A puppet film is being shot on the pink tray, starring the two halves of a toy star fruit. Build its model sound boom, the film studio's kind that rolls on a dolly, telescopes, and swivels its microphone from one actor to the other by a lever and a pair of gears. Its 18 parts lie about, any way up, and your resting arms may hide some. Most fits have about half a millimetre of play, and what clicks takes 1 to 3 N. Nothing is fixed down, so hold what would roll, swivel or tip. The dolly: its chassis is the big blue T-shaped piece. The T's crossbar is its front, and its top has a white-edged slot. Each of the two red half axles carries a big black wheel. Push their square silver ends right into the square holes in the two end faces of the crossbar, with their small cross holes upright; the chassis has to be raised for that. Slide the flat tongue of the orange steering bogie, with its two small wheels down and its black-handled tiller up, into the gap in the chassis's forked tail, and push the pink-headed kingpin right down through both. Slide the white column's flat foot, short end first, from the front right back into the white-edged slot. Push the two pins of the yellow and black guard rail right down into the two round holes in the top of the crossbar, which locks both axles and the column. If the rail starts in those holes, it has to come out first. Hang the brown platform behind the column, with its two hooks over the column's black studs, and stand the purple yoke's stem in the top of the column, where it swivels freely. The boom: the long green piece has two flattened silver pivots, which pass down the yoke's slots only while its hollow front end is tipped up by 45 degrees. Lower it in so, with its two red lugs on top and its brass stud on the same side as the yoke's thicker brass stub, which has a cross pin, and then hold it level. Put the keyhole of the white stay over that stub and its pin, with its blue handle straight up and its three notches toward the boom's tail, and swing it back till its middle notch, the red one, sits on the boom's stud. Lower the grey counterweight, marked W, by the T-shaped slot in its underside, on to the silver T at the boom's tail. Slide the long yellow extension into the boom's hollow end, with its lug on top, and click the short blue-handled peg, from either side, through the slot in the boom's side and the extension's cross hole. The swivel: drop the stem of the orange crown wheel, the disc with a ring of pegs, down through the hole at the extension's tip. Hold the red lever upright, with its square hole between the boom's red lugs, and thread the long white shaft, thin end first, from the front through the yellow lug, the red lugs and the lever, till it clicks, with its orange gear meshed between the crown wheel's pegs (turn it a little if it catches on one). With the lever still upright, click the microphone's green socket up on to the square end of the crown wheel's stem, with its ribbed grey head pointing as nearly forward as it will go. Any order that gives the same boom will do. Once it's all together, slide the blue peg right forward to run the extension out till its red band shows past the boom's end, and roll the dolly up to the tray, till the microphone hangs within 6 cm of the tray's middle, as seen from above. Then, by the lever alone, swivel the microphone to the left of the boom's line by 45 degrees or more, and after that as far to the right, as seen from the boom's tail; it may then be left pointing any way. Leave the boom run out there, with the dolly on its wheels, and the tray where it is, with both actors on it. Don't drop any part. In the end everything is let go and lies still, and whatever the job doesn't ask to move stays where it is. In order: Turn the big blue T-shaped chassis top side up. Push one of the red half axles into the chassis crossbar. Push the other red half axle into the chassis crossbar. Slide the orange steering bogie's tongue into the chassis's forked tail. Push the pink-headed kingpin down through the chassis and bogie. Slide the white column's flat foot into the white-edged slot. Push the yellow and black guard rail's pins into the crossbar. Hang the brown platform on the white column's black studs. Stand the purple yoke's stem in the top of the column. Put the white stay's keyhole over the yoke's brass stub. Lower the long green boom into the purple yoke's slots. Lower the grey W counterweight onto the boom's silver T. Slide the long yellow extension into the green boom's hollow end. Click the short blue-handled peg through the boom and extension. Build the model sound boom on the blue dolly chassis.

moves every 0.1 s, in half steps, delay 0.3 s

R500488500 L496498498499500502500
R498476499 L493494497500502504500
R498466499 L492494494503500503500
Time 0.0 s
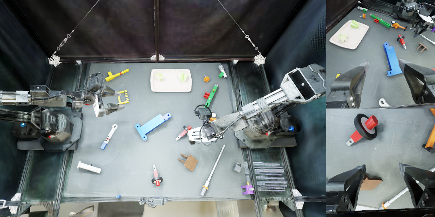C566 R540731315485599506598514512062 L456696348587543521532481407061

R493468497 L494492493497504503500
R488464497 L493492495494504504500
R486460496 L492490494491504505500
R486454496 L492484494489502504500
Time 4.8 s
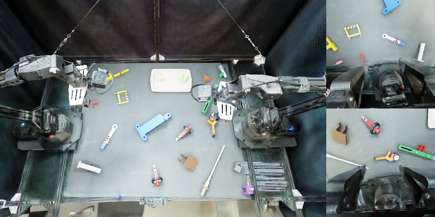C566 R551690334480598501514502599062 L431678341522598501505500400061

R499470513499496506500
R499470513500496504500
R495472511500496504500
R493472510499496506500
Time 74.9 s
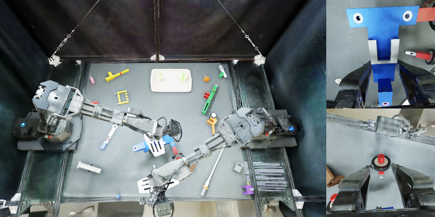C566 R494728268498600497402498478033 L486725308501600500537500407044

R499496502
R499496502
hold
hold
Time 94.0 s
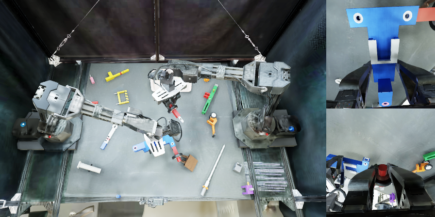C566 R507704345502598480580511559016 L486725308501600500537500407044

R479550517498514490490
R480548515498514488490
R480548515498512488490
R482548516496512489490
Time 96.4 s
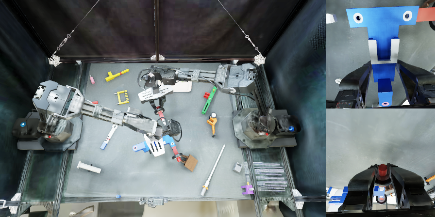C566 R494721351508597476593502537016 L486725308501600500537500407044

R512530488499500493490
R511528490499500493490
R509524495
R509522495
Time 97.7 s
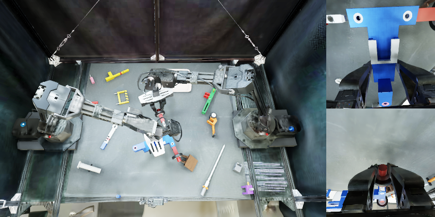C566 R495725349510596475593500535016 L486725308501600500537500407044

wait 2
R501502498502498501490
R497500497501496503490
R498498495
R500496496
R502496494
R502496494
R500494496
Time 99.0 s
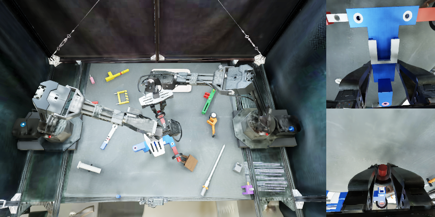C566 R495727348511596476593499536016 L486725308501600500537500407044

R499488493
R500486489
R501486487
R501484483
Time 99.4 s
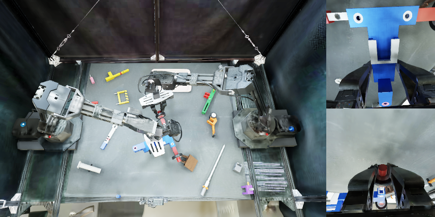C566 R496727348511596476593499536016 L486725307501600500537500407044

R500482485 L500500504
R499484487 L500500504
R497482488 L502500505
R497482488 L501500503
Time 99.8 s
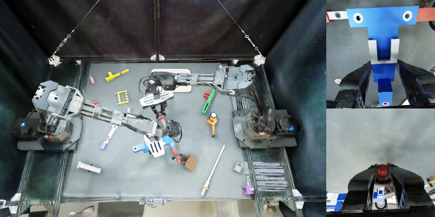C566 R496728347511596476593499536016 L486725307501600500537500407044

R497484488 L502500505
R498484488 L500500504
R497484488 L500500504
R498490488 L500500504
R499496491
hold
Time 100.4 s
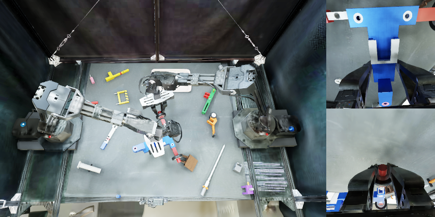C566 R496727347510597476593500536016 L486725307501600500537499407044

R499500513
R498500514 L502500496
R498498510
R500500511
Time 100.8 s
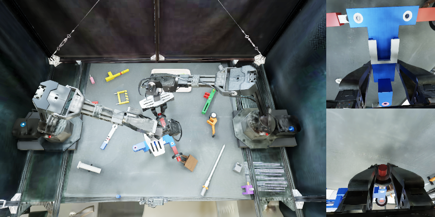C566 R496726344510596476592500538016 L486725308500600500538500407044

R499498508 L500500496
R499500506 L498502495
L500500496
L500500496
hold
R501500498
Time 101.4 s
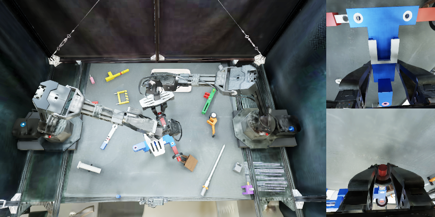C566 R496726345510596476593500537016 L487725308501600500538500407044

R501500492 L497502497
R504500491
R505502489
R506500487
R507502483
R509502480
R508502482
R508502482
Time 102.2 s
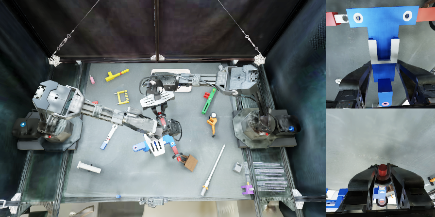C566 R496726345509597476593500537016 L487725308501600500538500407044

R508500482
R509500480501500498490
R506500481
R505502485
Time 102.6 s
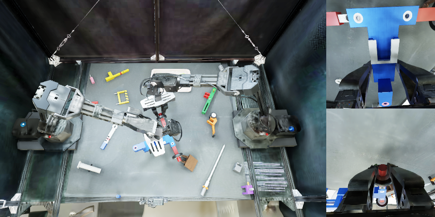C566 R497725344509597476593501536016 L487725308501600500537500407044

R504502486
R503502488
R505502489
R504502491
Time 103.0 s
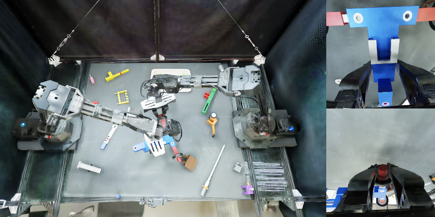C566 R497725343509597477593500536016 L487725308501600500538499407044

R502502494
hold
hold
hold
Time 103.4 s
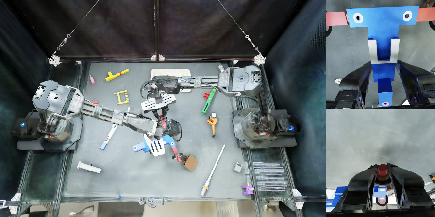C566 R498726341509597476593500536016 L487725308501600500538499407044

R503500499
R503500497
R502500494
hold
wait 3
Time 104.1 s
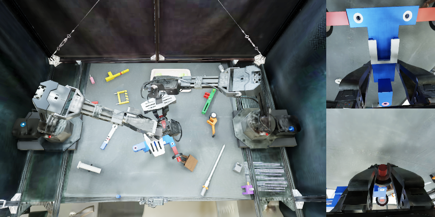C566 R498726341509597476593500536016 L487725308501600500538500407044

R500500500500500500519
R500500500500500500519
R500500500500500500516
hold
hold
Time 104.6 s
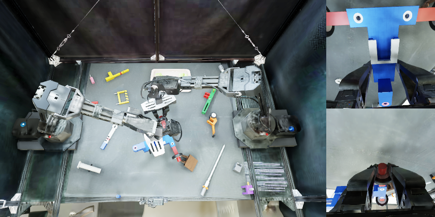C566 R498725341509597476593500536025 L486725308500600500537500407044

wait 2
R498490504 L503502499500494500490
R499478508 L505504498498490499490
R494470508 L506506496500486500490
R491460511 L506510496500484500490
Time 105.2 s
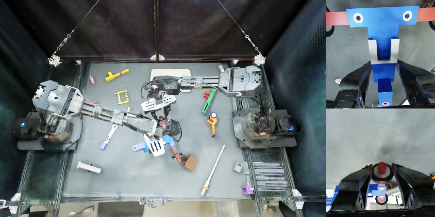C566 R498725341510597476593500536034 L486725308500600500538500407044

R492458509 L507512499500482500490
R493458512 L509514499500478500490
R494456513 L507516499499474502490
R495460511 L506516501499478502490
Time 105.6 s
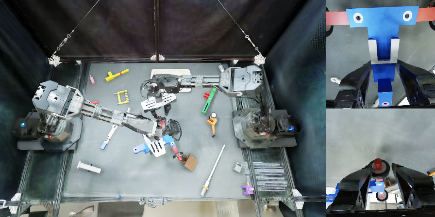C566 R498722341511597476593499537034 L487725307501600499544499410044

R499462506 L506516501501480503490
R507464505503504503500 L509516499499480502490
R510464502503506503500 L509516499501480503490
R517466501504506502500 L509514499500480500490
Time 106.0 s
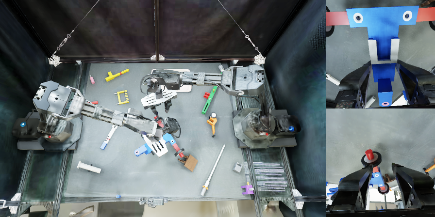C566 R499717342511596476593498537034 L487726306502600499555499416044

R514476502 L509514499500484500490
R520482500504506500500 L506514501499486502490
R523484497505506498500 L504514500501488503490
R527482494507506499500 L506514501501488503490
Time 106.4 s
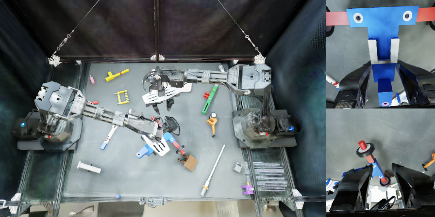C566 R501710342509597477594499534034 L488727306501600500565499424044

R527482494507506499500 L506512501502488501490
R526482496507506499500 L506512501502488501490
R527482494505506498500 L504512500499488502490
R527484494505506498500 L506514501500488500490
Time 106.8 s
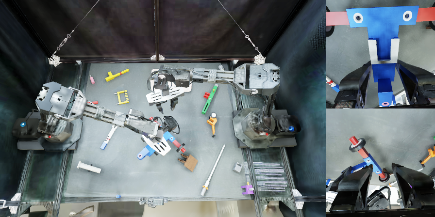C566 R505706342509598480595498531034 L488728306501600500571499429044

R521488496505506498500 L507512499500490500490
R522488494505504498495 L507514499499490502490
R524488495505506498495 L504514500501490503490
R529488493505506498500 L504514500501488503490
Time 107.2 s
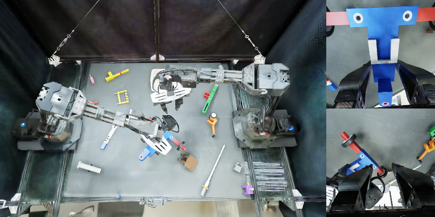C566 R509703340509598482596497527034 L488728306502600500575499434044

R527488492506506501500 L504512500502488501490
R527488494506506501500 L507512499502490501490
R527488494507506499500 L505514498501490503490
R527488494507506499500 L505512498499490502490
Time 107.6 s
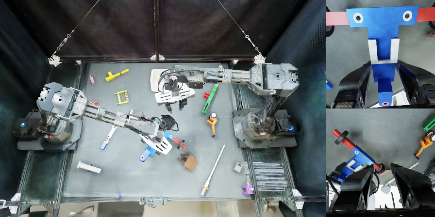C566 R514700339508599485597495523030 L489729305501600500580499440044

R528488495507504499500 L505512498500490500490
R519496495 L506512501500492500490
R519498495503504499500 L504512500501492503490
R524498495504504500500 L503514499501490503490
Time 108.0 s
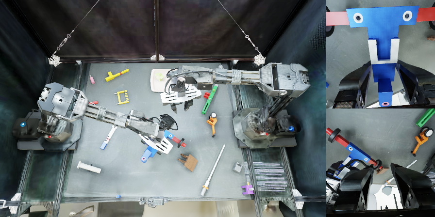C566 R519696338507599489598496519030 L489729305501600500583499445044

R526494496506504501500 L503514497501488503490
R525492493506504501500 L505512498499488502490
R527494492507504499500 L504514500501488503490
R527494492507506499500 L505512498502488501490
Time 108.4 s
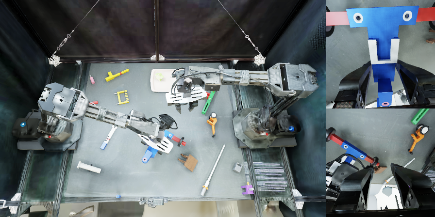C566 R523694337505599491599496517030 L489730305501600500586499450044

R528496495505506498500 L505512498502488501490
R523500497 L504514500500492500490
R523502497507506499500 L504516500501488503490
R524504495512510498500 L503518497501482503490
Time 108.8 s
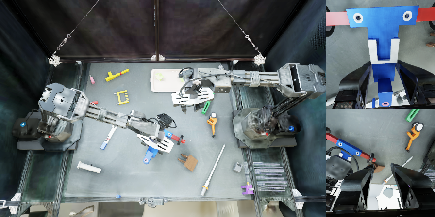C566 R527692335504600494599497514030 L490730305501600500589499455044

R527504492513512499500 L504518495501478503490
R527504494512512497500 L506516496501480503490
R524508495518520499500 L506520496501474503490
R524510495524528500500 L509518495500466500490
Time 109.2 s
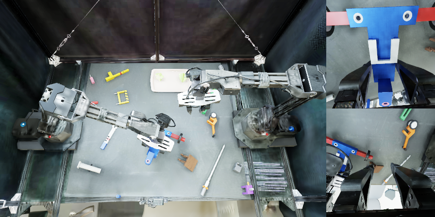C566 R532690334502600497600498509030 L490731305502600500593499463044

R524514495528528501500 L507530494500474500490
R519516495525524502500 L507540494502486501490
R515516500523520501500 L501544494501494503490
R517518501526522505500 L495534496
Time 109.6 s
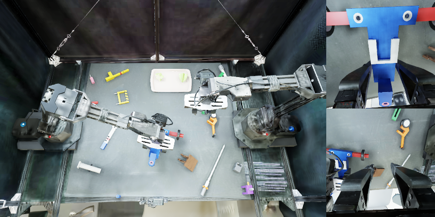C566 R537689332501600509600500493030 L491732304502600500598498482044

R520522500530526506500 L494524499
R521528496530522506500 L493520501
R519530495528516506500 L491520501501500507490
R521532496524512504500 L491518501502500505490
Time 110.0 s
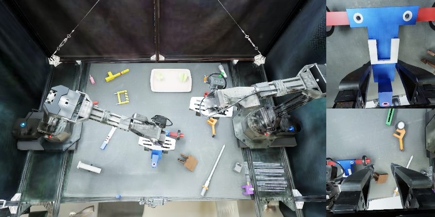C566 R541690331499597522597506477030 L493736304503600500599497486044

R513524499517506501500 L496512500
R509528499515500496500 L498506499
R511532500515498491500 L498504499
R512538497514496488500 L497504501
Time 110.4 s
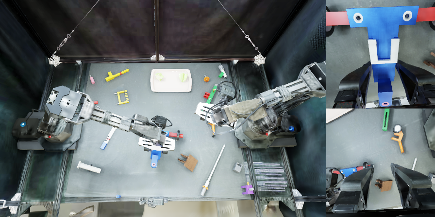C566 R545693329497593535593516468030 L492737304502600501599498486044

R515542496514496487500
R515542496516496487500
R515544496517496486500
R509534499514498488500
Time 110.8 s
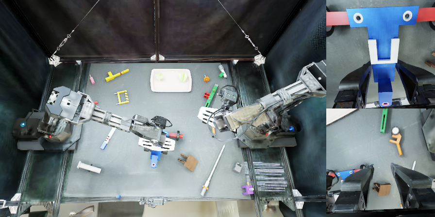C566 R548696329497592540594516469030 L492738304501600501599499486044

R508532501514498488500
R511536500516498487500
R512542497517496486500
R512544498520494485500
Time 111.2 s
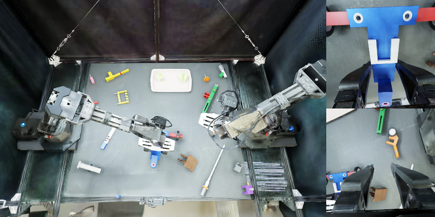C566 R550701327500589545595514472030 L492738304501600501599499486044

R513542501520494485500
R513542499519496486500
R513542499521494487500
R513542499521494487500
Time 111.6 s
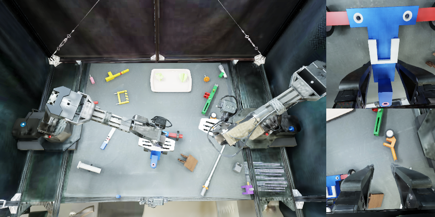C566 R552705326503586551596512474030 L492738304501600501599499486044

R513540499522492485500
R515542500523492486500
R514540502523492486500
R510530502518494488500
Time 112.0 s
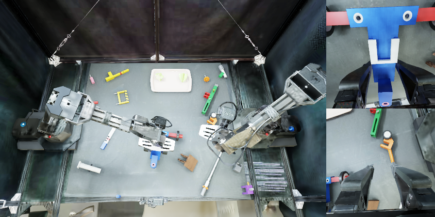C566 R554712325506581559597509478030 L492738304501600501599499486044

R510530502517494490500
R512534503522494490500
R514538502524490489500
R515538500524490489500
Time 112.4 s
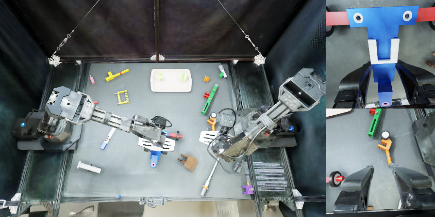C566 R556716324507576565598507482030 L492738304501600501599499486044

R513532501522492490500
R512530503522492490500
R513530506521492492500
R513528506521492492500
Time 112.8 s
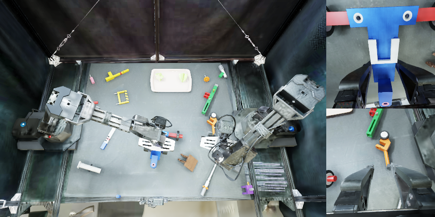C566 R558720323507569572599505486030 L492738304501600501599499486044

R512526507519492491500
R510524507518492493500
R510522507518494493500
R510522507516494494500
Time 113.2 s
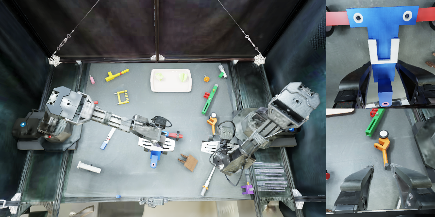C566 R559725322505562578600503492030 L492738304501600501599499486044

R509518508514496493500
R507516509511496494500
R509516510511498496500
R509516510511498496500
